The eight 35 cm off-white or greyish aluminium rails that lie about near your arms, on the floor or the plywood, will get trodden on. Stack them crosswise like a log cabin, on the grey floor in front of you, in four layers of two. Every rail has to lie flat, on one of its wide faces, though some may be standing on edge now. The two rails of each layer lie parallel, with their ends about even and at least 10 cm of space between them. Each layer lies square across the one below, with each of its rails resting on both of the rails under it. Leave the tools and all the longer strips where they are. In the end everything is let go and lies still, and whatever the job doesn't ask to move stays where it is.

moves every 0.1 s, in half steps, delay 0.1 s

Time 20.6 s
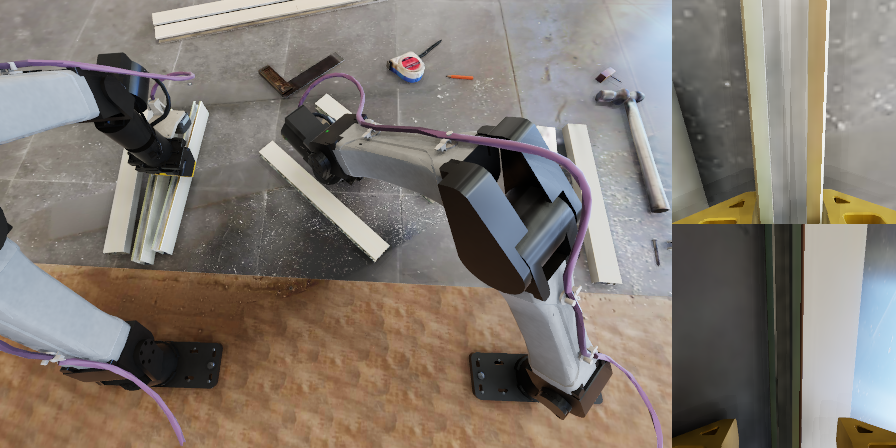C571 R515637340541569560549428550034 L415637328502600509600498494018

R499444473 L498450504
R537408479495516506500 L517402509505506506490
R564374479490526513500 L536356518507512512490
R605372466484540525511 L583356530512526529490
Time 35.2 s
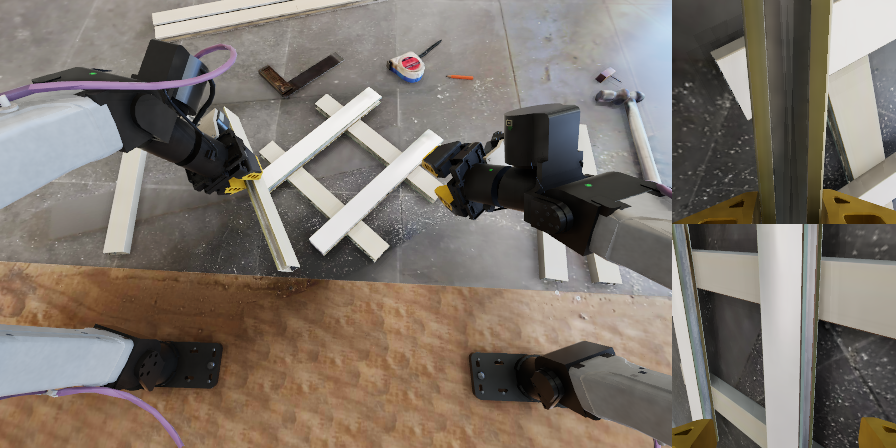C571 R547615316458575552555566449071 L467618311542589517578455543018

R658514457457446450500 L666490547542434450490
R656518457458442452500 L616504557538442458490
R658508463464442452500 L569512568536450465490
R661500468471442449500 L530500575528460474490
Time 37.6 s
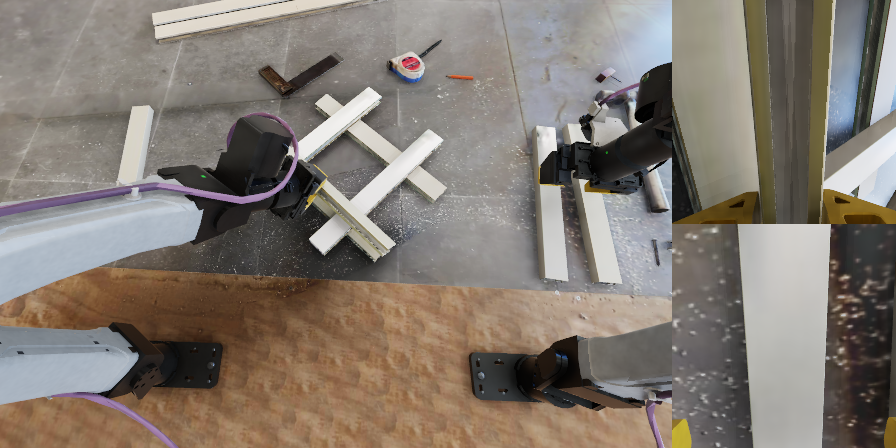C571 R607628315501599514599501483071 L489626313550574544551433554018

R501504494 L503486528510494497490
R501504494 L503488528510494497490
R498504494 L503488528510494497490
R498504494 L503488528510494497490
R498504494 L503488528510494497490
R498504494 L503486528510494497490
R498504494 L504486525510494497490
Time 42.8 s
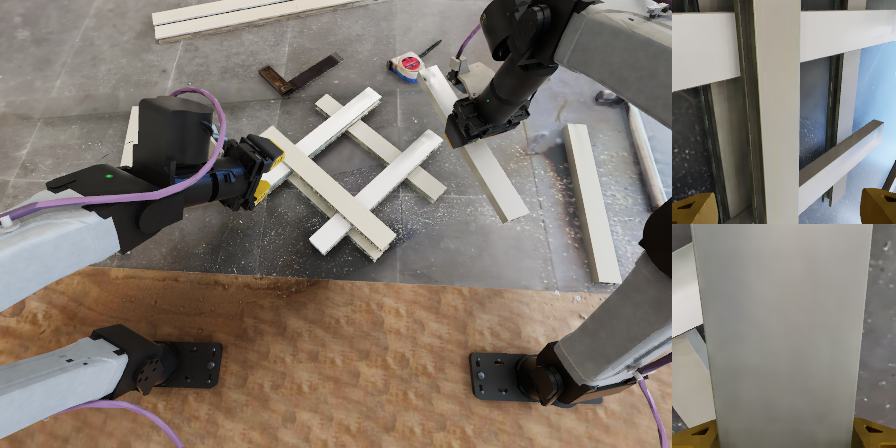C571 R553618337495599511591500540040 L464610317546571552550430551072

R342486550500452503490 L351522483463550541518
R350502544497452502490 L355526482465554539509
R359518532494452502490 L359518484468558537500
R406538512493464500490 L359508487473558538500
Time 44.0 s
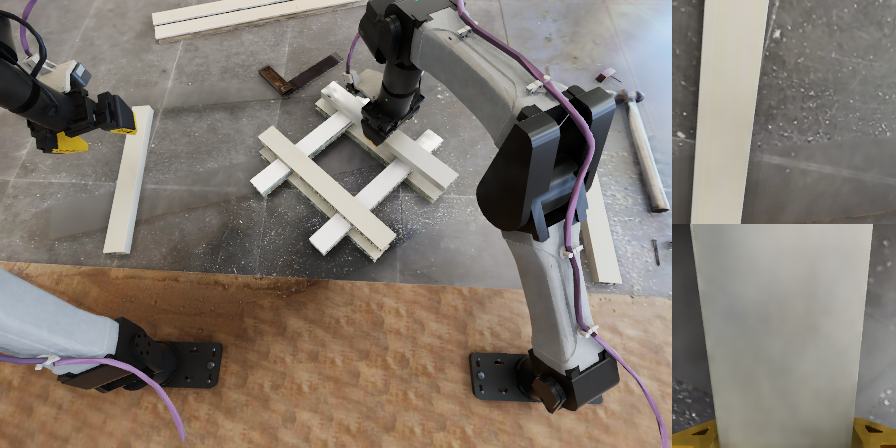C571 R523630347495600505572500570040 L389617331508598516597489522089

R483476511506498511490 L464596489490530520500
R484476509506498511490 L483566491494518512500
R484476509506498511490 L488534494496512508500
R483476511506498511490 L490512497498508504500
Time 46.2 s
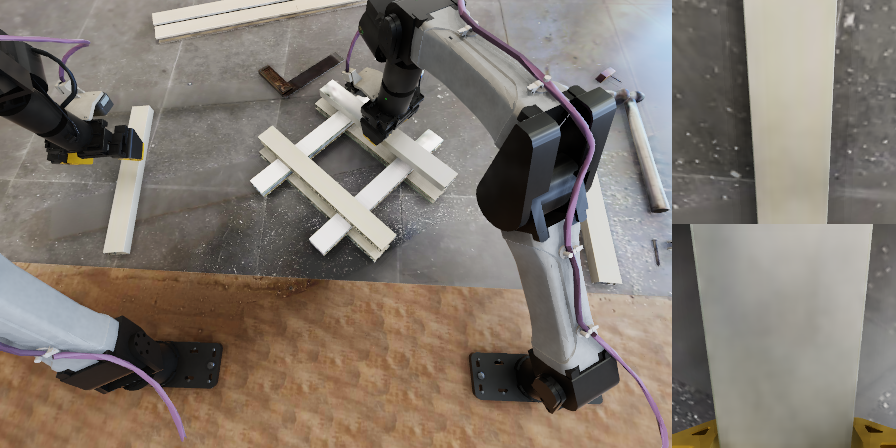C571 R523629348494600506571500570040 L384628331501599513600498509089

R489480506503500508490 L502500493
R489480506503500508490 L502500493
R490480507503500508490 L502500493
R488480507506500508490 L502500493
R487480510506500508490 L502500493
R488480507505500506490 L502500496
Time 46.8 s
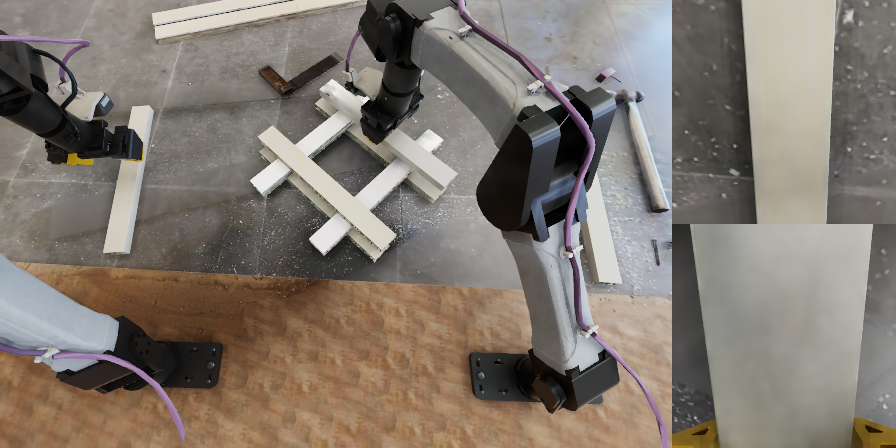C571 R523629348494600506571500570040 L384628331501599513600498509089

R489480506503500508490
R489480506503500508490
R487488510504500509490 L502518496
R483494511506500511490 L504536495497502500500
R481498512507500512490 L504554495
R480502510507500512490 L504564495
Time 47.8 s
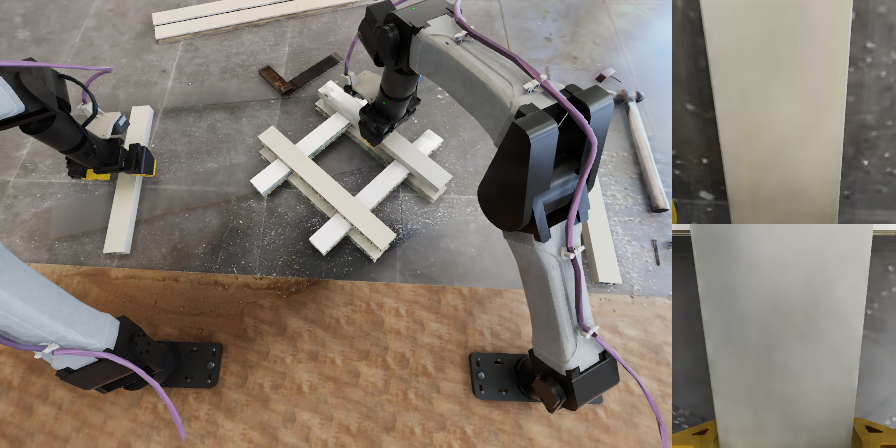C571 R522632349492599507571500570040 L386639328502600508600497508082

R486498505504500509490 L496524508
R486502505504500509490 L498524504
R485504507504500509490 L498524504
R485508507504500509490 L499524506
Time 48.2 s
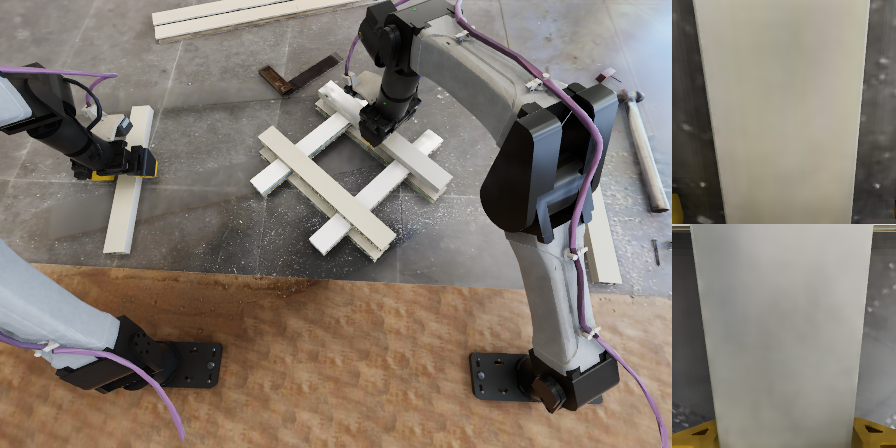C571 R522632348492599508571500570040 L385641329502600509600497508079

R485512507503500508490 L501524504
R488516507503500508490 L500528503
R488506507503500508490 L500518500
R488496507503500508490 L502506499
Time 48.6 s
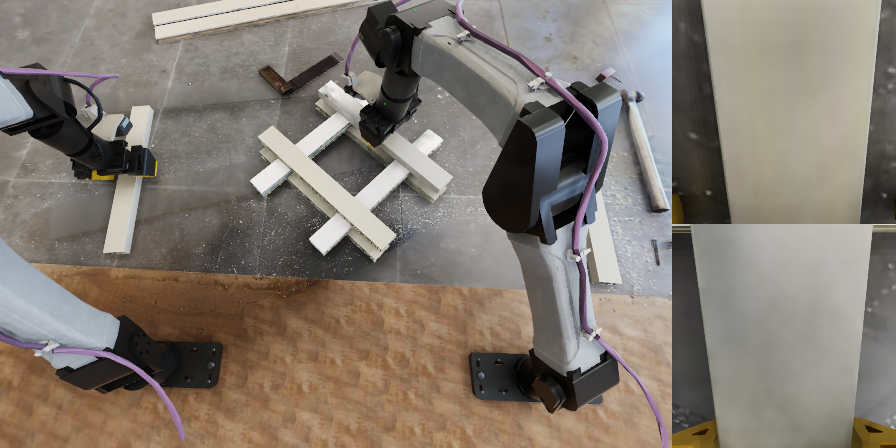C571 R522632348492599509571500570040 L385641330501599510600498508079

R488496507502500509529 L503506498500500500460
R488496507502500509529 L503508498500500500460
R488496507502500509526 L503508498502500499460
R486496505502500506500 L502506499502500499460
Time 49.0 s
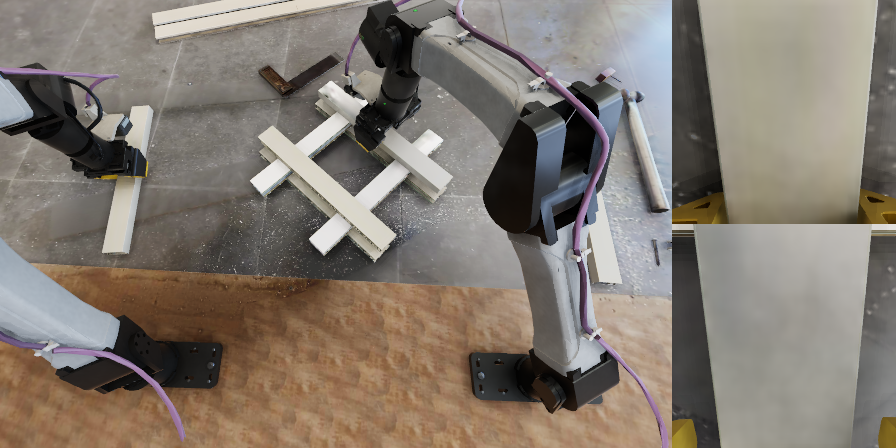C571 R522632349491599509571500570068 L385641330501599510600498508040

R488496504502500506500 L503506498502500499461
R491496504 L503506498500500500461
R492496503 L503508498
R492472503501500504523 L503482498
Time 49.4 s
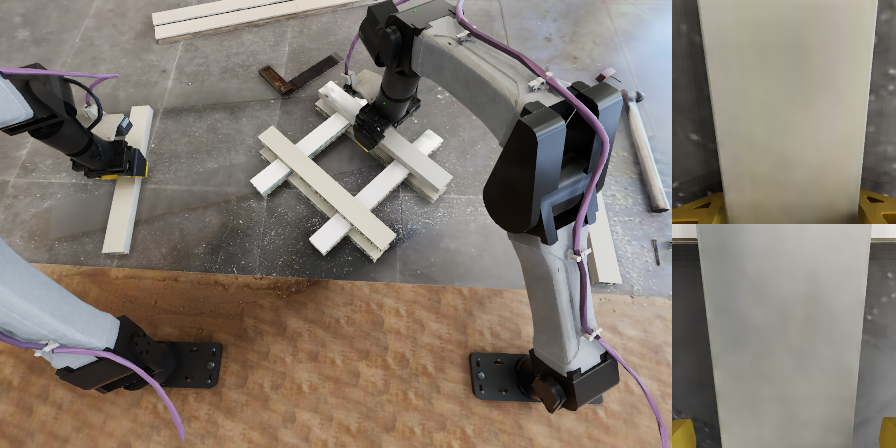C571 R521632349490599509571500570068 L385641330501599510600498508040

R494448502501500504523 L503456498
R530418493500508503512 L504404502
R567406472496516501500 L504354502
R618428447488526497500 L533322510507508500490
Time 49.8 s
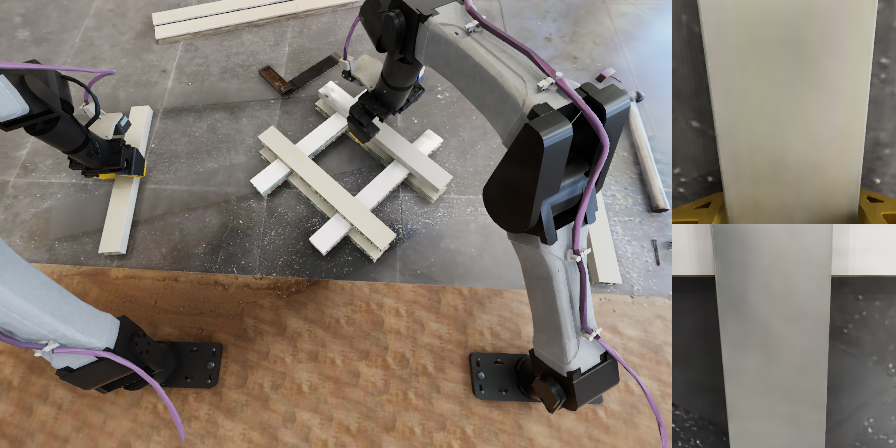C571 R522626350489599512572500570090 L385636330502600507600497508040

R655424440490534497500 L566310510508518501490
R669428444497540500500 L620352509504528499490
R663442454503540500500 L657402508502536499490
R654458458504540499500 L675450505498538497490
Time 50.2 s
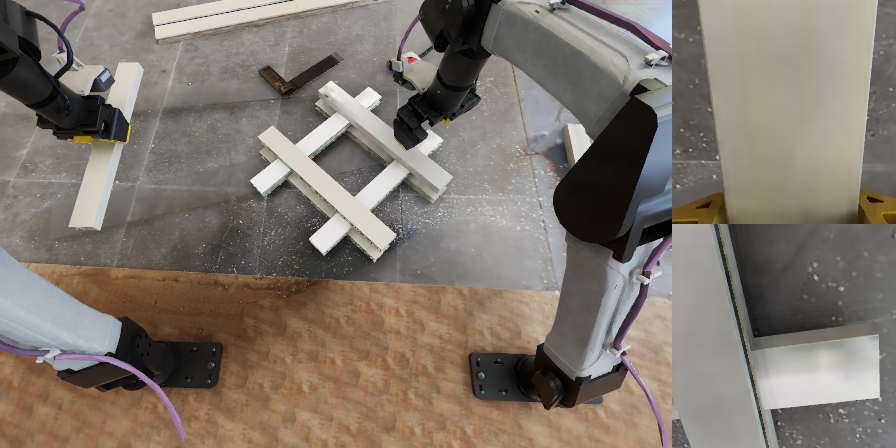C571 R549620339494600504583503555090 L398615336502599511600499494040

R649468462504538499500 L673468509499534498490
R651472460504538499500 L663470519504530499490
R655468460505538496500 L659470527507528500490
R656468457505536496500 L660478532506528498490
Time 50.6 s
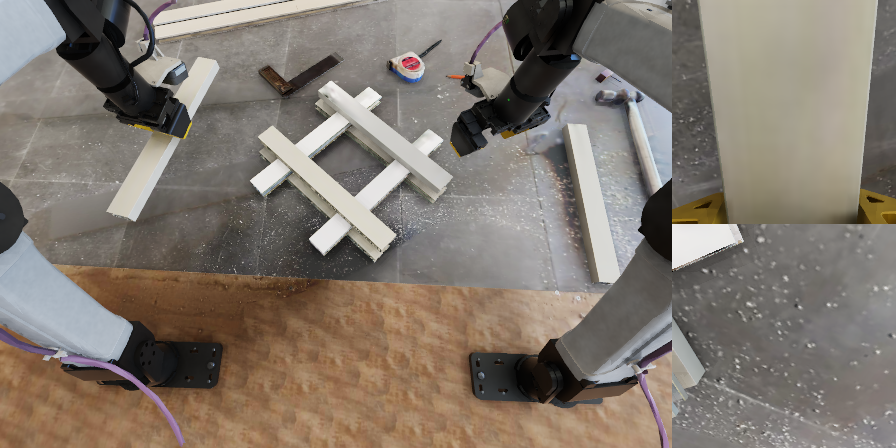C571 R574619332495600502593504535090 L426612338505599509595498469040

R654468455504534495500 L660492532503528498490
R653470454502532496500 L660498529502528499490
R654472451501530494500 L659498527500528500490
R655476442498530494500 L659494527502530499490
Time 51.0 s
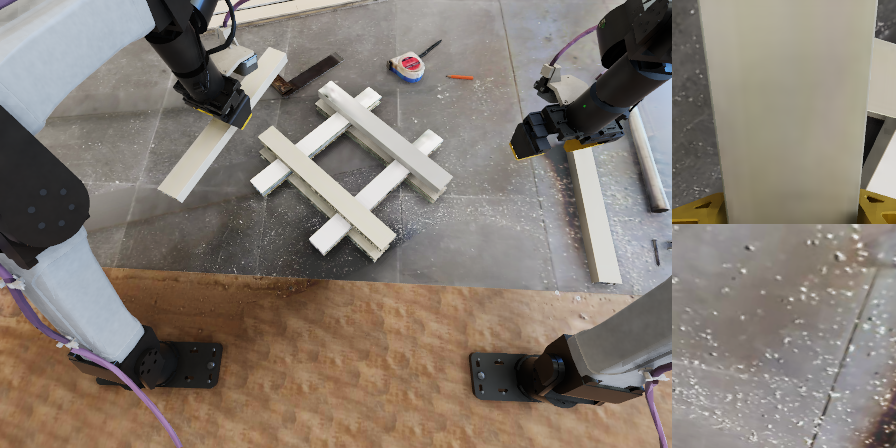C571 R600618326496600503599504515090 L454613344507599509587498450040

R653478436496530495500 L659492524502530499490
R637504439494528495500 L650508519503530498490
R623532444492528496500 L644524514506530495490
R576556465490518497500 L593546500499522498490
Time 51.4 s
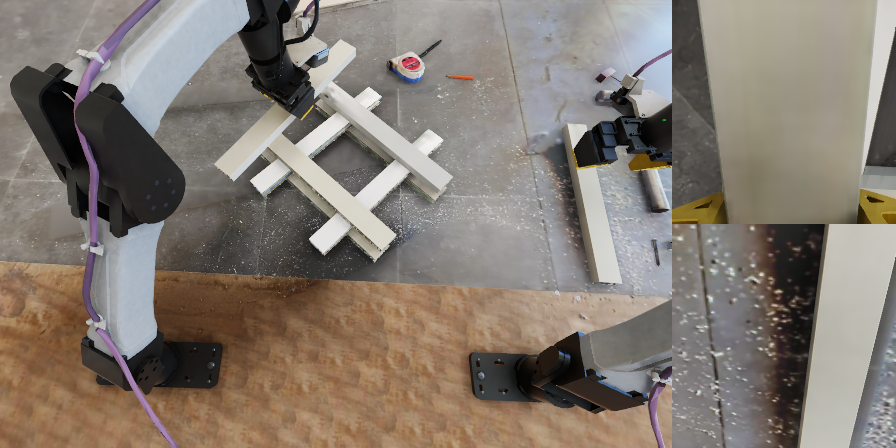C571 R623618317497600503600503495090 L481615351511599512576500435040

R538578481490510497500 L552558496494514502490
R513564490493504498500 L517538499494506502490
R502536496 L504512505
R507510502 L503488508
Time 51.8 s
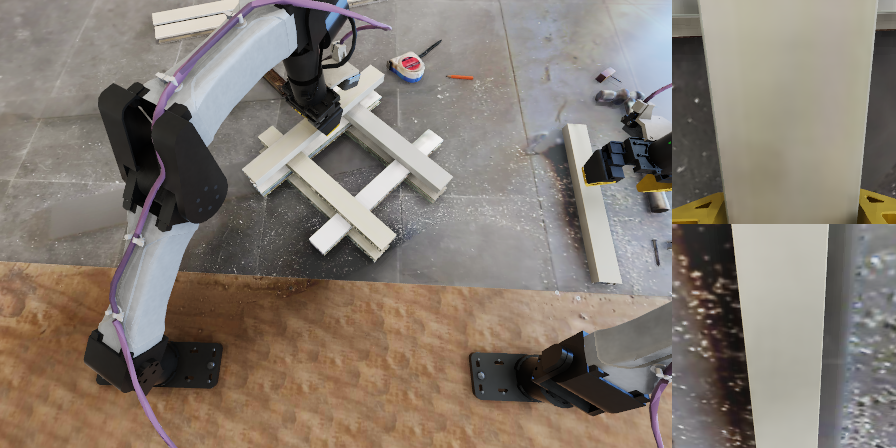C571 R628627314496600500599504490090 L487625349508599506571498430040

R506504501 L503480508505500496490
R503504498 L502480506505500496490
R501504494 L502486503
R501504494 L502486503
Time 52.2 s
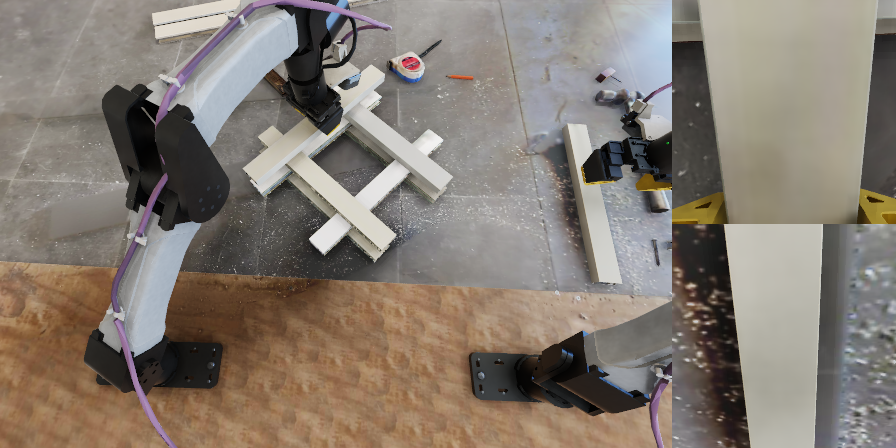C571 R629627315497600502599503490090 L487624350509599507571499430040

R501504494 L502486503
R501504494 L502486503
R500504493 L502486503
R500504493 L502486503
R501504494 L502486503
R500504493 L502486503
R500504493 L501486504
R500504493 L502488503
R500504493 L502488503
R500504493 L502488503
R500504493 L502488503
R499504496 L502488503
L502488503
L501488502
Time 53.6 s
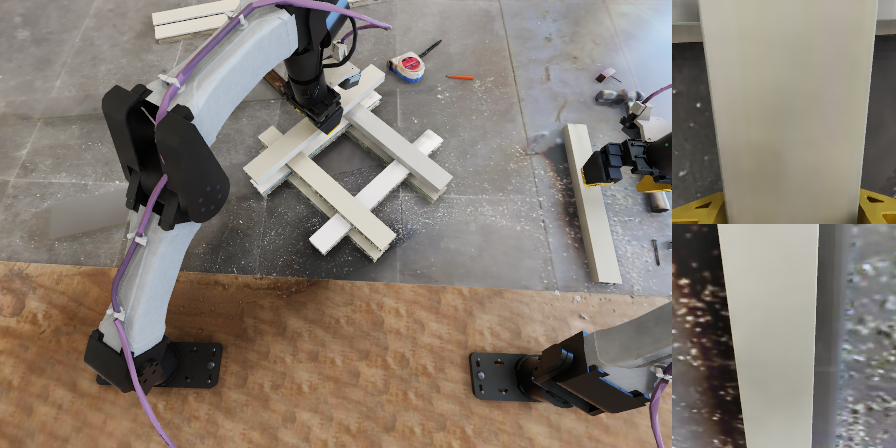C571 R629628314498600500599502490090 L487624350509599507571499430040

L501488502
L501488502
L501488502
L501488502
R496518501498498501500 L504498505
R494536502 L506506508
R492550503 L507510510
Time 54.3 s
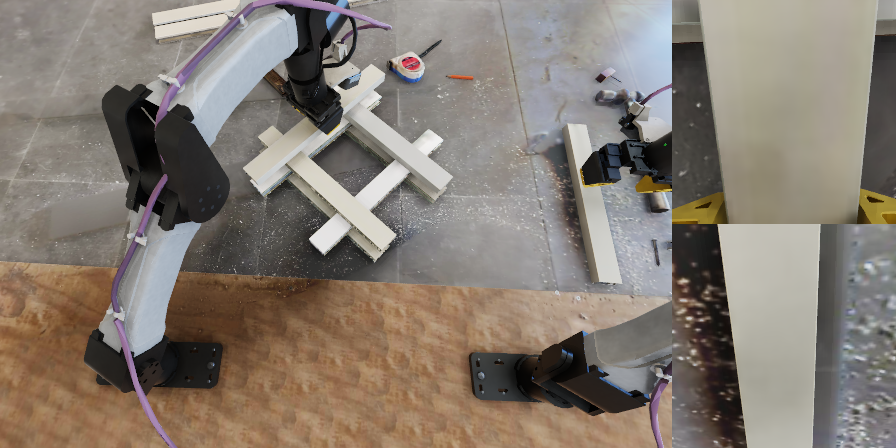C571 R628629314498600500600502490090 L487624350509599507571499430040

R494558505 L510514513505500496490
R499550508500498500494 L508516511
R503538510502500499494 L507520510499500498490
R506528511503500498490 L506520508
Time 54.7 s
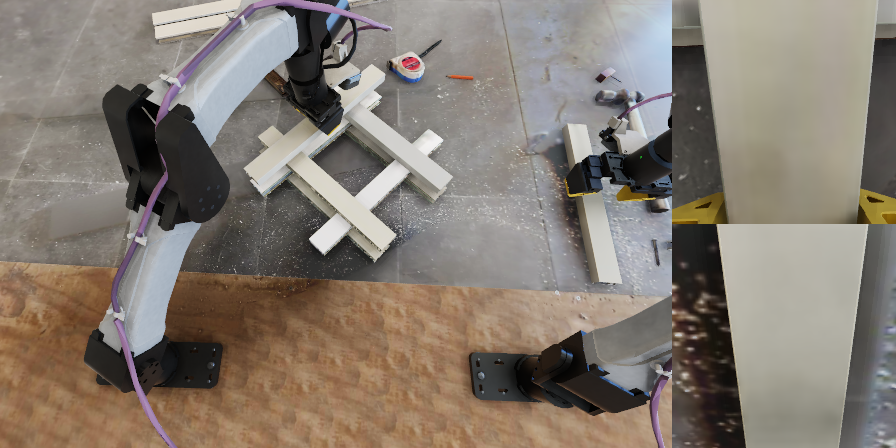C571 R627637314497600498600503491085 L487625350509599508571499430040

R505524506503500498494 L506520508
R504522505 L502524499
R504522505 L500522497
R504522505 L500526497
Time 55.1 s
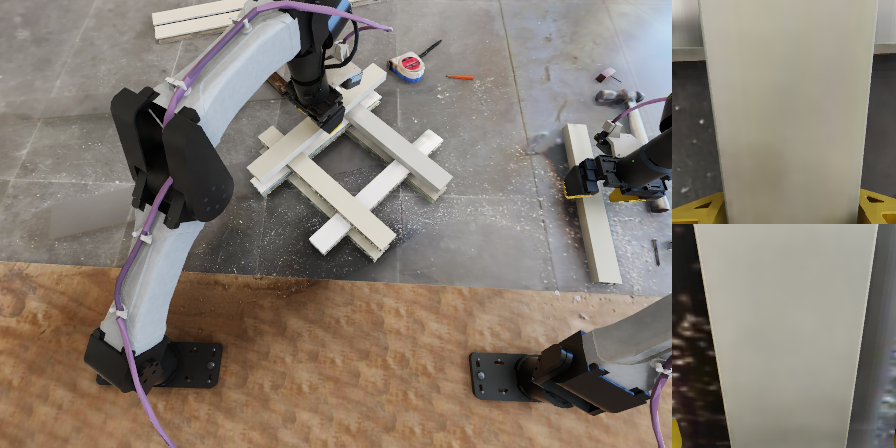C571 R627640314498600499600502491079 L488627351509599508571499430040

R502522503 L503522500
R501522502 L504518505
R501520502 L504522505
R500508500 L505510506
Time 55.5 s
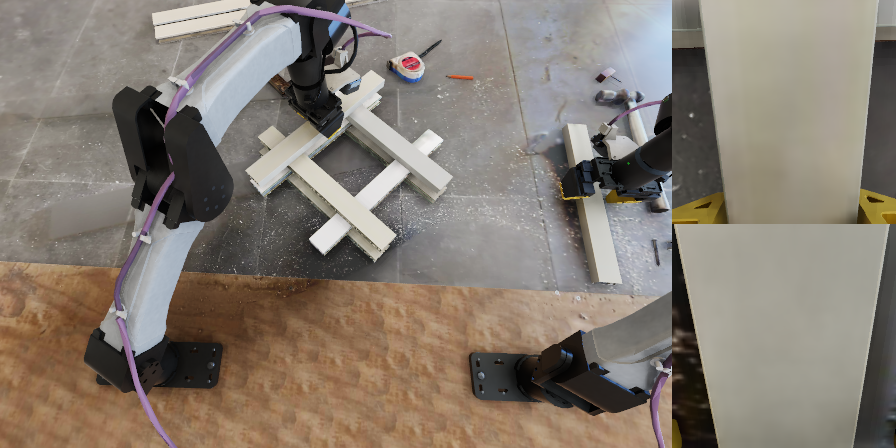C571 R627642314499600499600501491079 L487628350508599507571499430040

R499496498 L505500506
R499498498500500503460 L505502506500500497529
R500498500500500503460 L505502506502500496529
R501498502501500502460 L504506502500500497526
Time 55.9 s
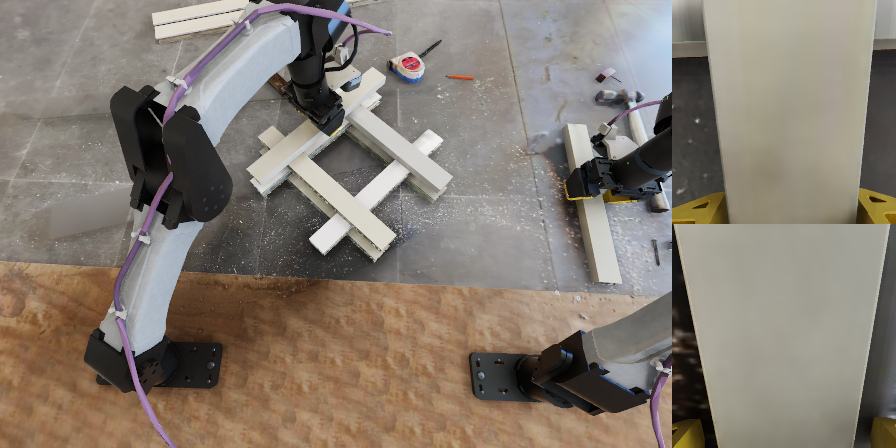C571 R627642314499600499600501491040 L488626351510599509571499430066

R501498502501500502460 L503510500
R501498502501500502461 L502510499
R501498502501500502461 L500510497
L500510497
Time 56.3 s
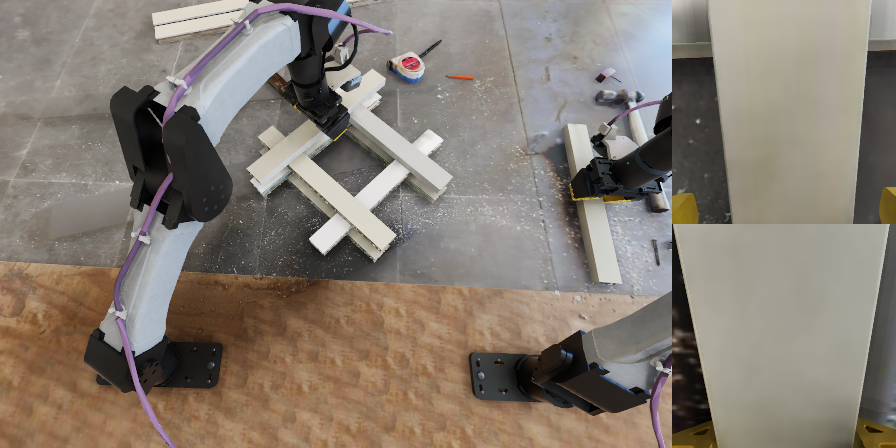C571 R627642314499600499600501491040 L488627351509599508571499430067

R501472502 L502484499502500496522
R501446502 L502456503508500494522
R498392501 L479418489506494495512
R497344502 L458384474505490496500
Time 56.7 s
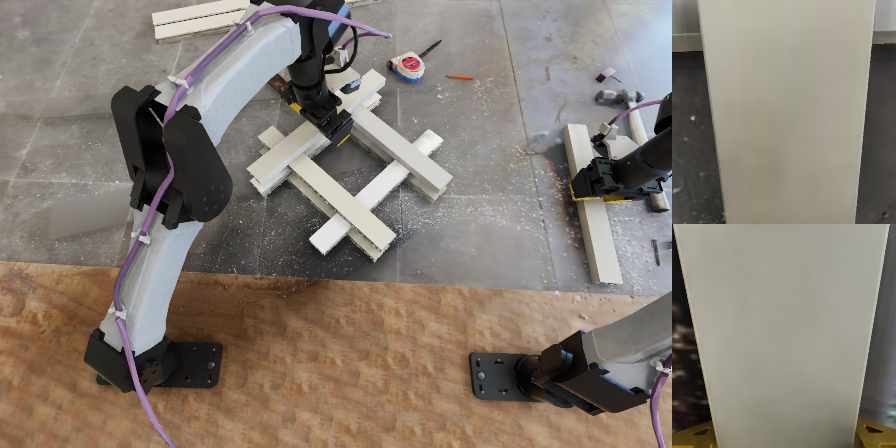C571 R627640314498600497600502491040 L488627351509599507571499430089

R464318502503508500490 L420374451502482496500
R426308496503516500490 L387384428500476497500
R369352487500524500490 L367416415499472498500
R333398482497530502490 L373438426506470495500
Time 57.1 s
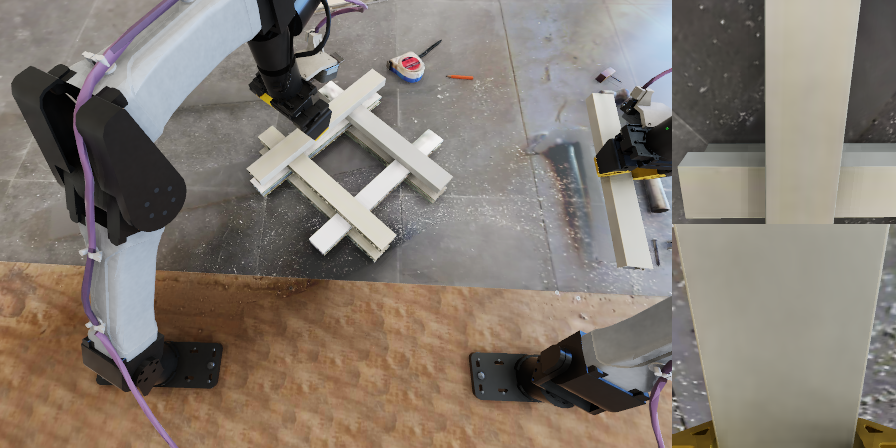C571 R621617319500600501599500487040 L471611339506600504577498436089

R319442477495538504490 L383454436511470494500
R322470475495544504490 L386460436511470494500
R331480476497550502490 L388458439514470495500
R335478482501552502490 L388458439514472495500
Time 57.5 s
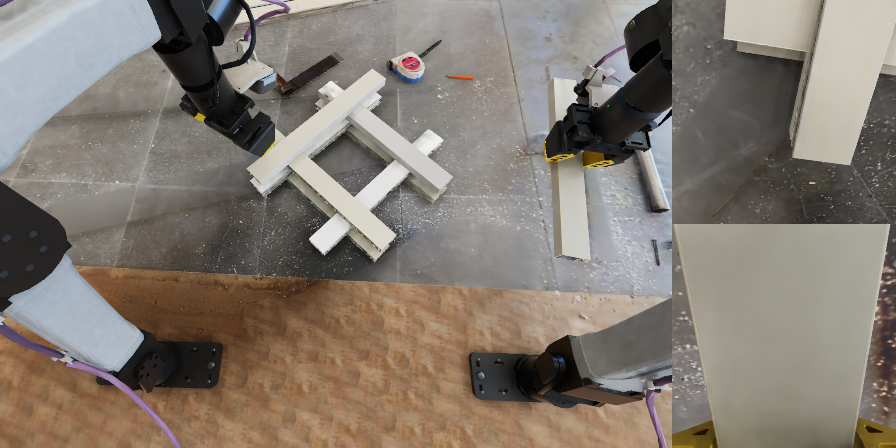C571 R590614318499600497597500476040 L450606326506600505585498448089

R336474489504552502490 L408464449512478496500
R338472492506552501490 L430472461509482496500
R338472495507554502490 L465486477508492497500
R337474501507554502490 L488496484
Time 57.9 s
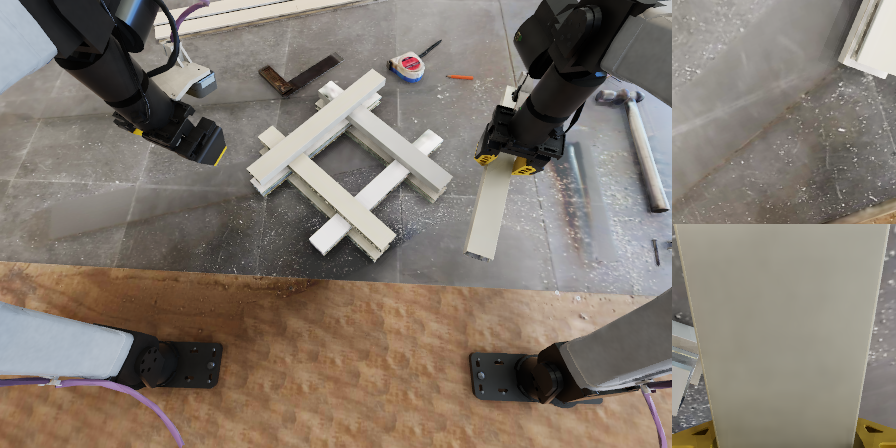C571 R562614316500600497592498460040 L436601319506599509592499460089

R336476509507554502490 L501498492
R336488506501552502490 L504496495
R344508500496552501490 L505496496
R354520496494552499490 L504496495
